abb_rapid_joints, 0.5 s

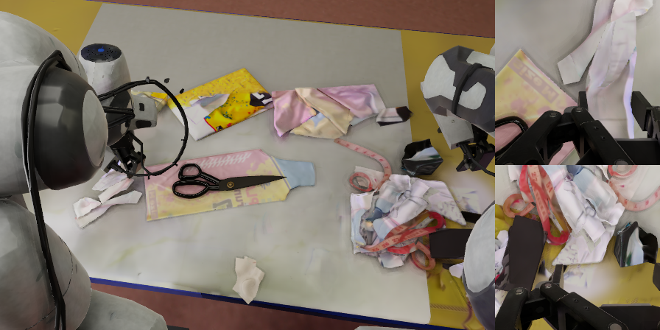R joints -6 -9 -8 -140 -1 131 58, 455 -349 219, 0 0 -100, 95 31 0, 88. L joints -7 4 20 -149 11 147 31, 398 359 79, -13 9 -99, 46 89 2, 47. Camera -75 -4 968, 50 7 -86, 14 -99 0
T_ROB_R: MoveAbsJ [-5.8,-8.8,-7.9,-139.5,-1.4,131.2,58.2], vmax, fine, tool0;
T_ROB_R: g_MoveTo 88.4;
T_ROB_L: MoveAbsJ [-6.9,4.2,20.4,-148.7,10.7,147.0,31.0], vmax, fine, tool0;
T_ROB_L: g_MoveTo 47.0;

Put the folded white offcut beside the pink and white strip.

T_ROB_R: g_MoveTo 88.0;
T_ROB_L: MoveAbsJ [-1.3,13.6,20.8,-140.7,3.8,146.5,39.8], vmax, fine, tool0;
T_ROB_L: g_MoveTo 6.4;
